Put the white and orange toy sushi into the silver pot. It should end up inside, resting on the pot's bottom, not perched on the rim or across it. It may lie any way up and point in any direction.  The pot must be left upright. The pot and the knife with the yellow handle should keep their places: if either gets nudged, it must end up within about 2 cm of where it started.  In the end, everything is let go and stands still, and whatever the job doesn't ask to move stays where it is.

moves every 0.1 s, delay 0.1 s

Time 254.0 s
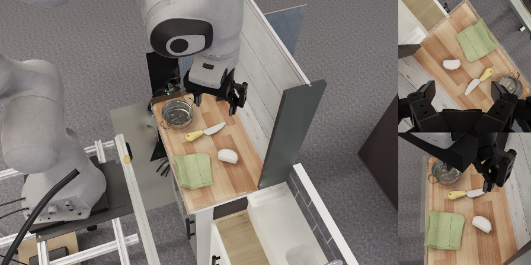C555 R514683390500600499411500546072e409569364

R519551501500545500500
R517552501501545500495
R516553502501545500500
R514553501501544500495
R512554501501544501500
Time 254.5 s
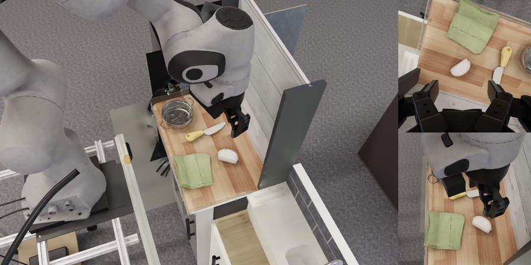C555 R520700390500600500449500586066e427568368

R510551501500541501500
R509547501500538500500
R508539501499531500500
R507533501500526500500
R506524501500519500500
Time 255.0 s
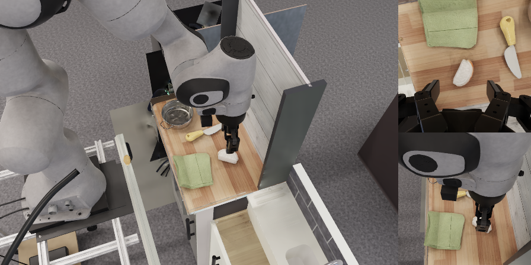C555 R522717390500600500495500600064e443571369

R506517500500514500500
R505511499499508500500
R504506499499504499500
R504504498
R503503498
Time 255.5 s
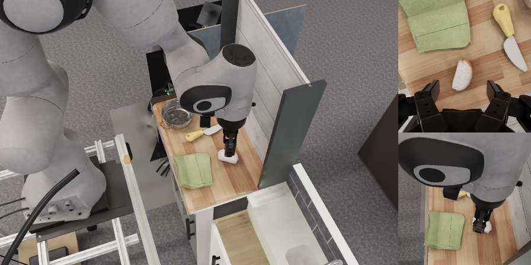C555 R522719390500600500503500600064e447572369

R502504498
R502504498
R502504498
R501503498
R501502498
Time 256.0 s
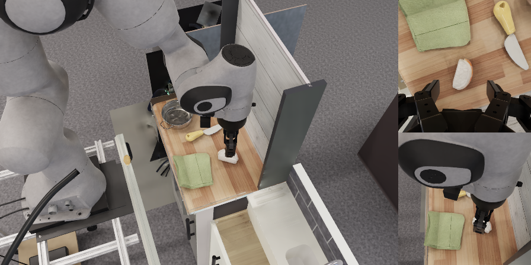C555 R523720390500600500504500600064e448573369

hold
hold
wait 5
R499507501
R499515502
R499524502
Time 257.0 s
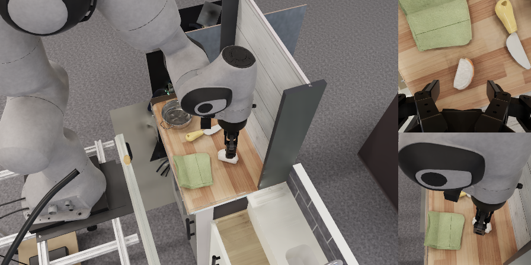C555 R523722390501600500504500600064e451574369

R499530502
R499531502
R500529502
R501524503e521512514
R502519504e516511517
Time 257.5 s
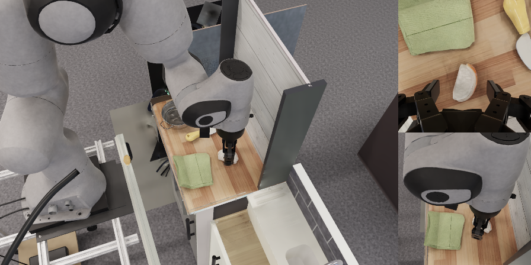C555 R522732389500600500505500600064e458577370

R502513505
R502508506
R502504504
R502502502
R501501502
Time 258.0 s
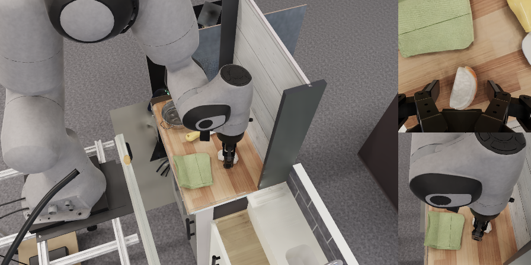C555 R523735390500600499505501600064e461579373

R501500503
R500500503
R500500502
hold
hold
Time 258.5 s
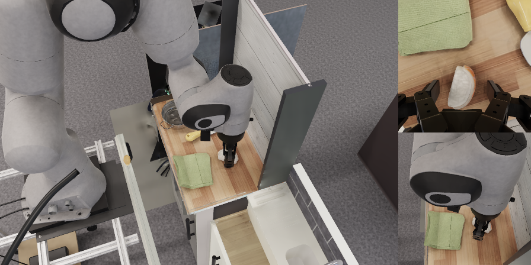C555 R523735390500600500504500600064e461579373

hold
hold
hold
hold
R500500500500500500460
R500500500500500500460
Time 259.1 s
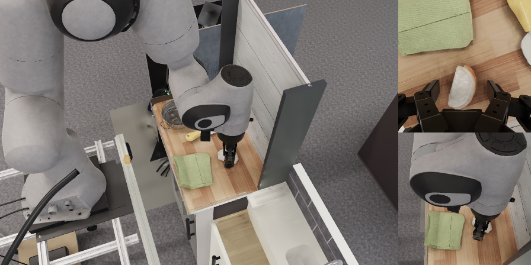C555 R523735390500600500504500600062e461579373

R500500500500500500460
R500500500500500500460
R500500500500500500460
R500500500500500500466
R499501500500500501470
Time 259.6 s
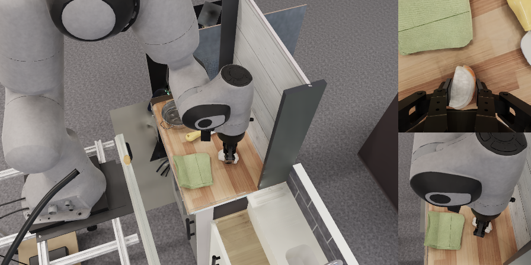C555 R523735390501600500504500600030e461579373

R499501500500500501470
R499501500500500501470
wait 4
R497491501
R496480502
R488465511500492501490
R480451518500484500490
R467445530500476499490
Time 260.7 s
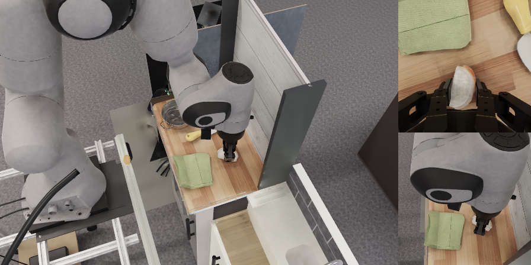C555 R522731393499600500498500600029e456577373

R453445535500472499490
R442454540500470499490
R436463542499469499490
R434475542499469499490
R435483542499468499490
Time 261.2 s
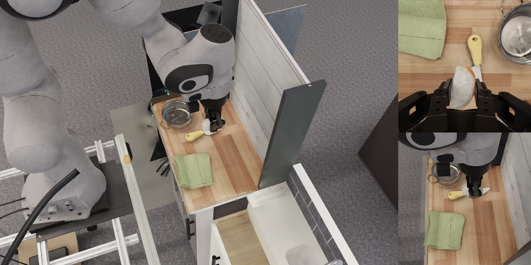C555 R504717413499600501456499590029e439571374

R441493537499471499490
R447500532499473499490
R459507523499478498490
R470511516500482498490
R482512509501487497490
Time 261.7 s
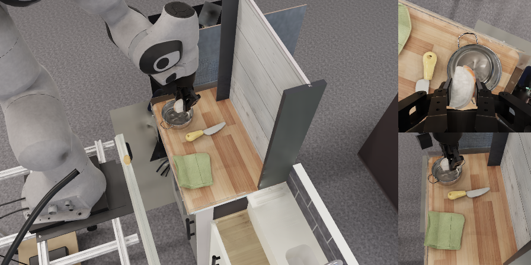C555 R487719426498600500431499572029e433570377

R491513503501490497490
R496510500500494498490
R498506498500496498490
R500502498500497497490
R502499499500498497490
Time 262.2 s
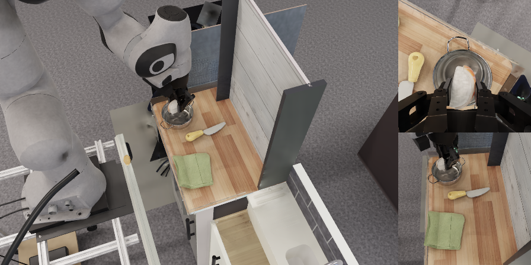C555 R485722427497600500427498568029e435570378

R502498499500499497490
R502498499500499497490
R501498498
R500498497
R499498497
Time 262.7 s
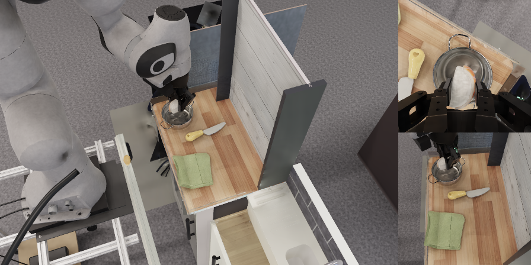C555 R485722428499600500425500567029e435570379

R499498497
R500498497
R501498498
R501498498
R501498499
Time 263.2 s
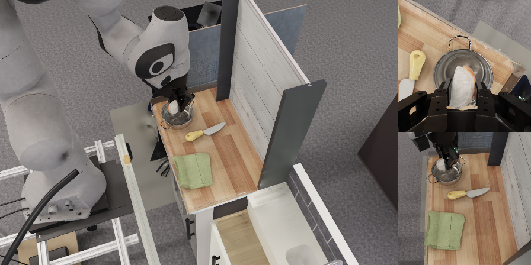C555 R485722427500600500426500568029e435570378

hold
hold
hold
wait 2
R499510500
R499519500
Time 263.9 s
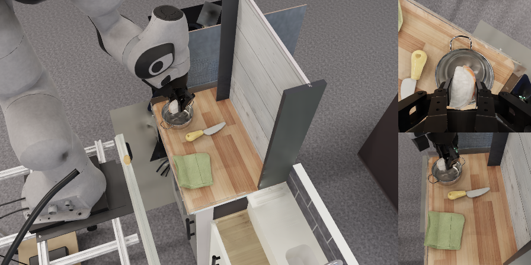C555 R485722427500600500426501567029e435570378

R499527501
R499532502
R500532503
R500529504
R501523506
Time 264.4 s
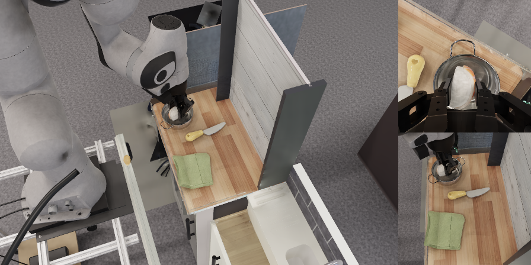C555 R484730424501600499426501567029e442573381

R502517509
R503511510
R503508510
R503506509
R503505508
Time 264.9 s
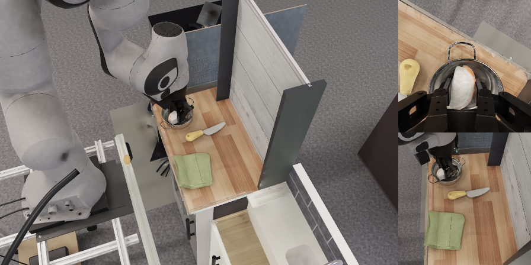C555 R484732425500600499426501567029e447574383

R503505508
R503505507
R502505505
R501503502
hold
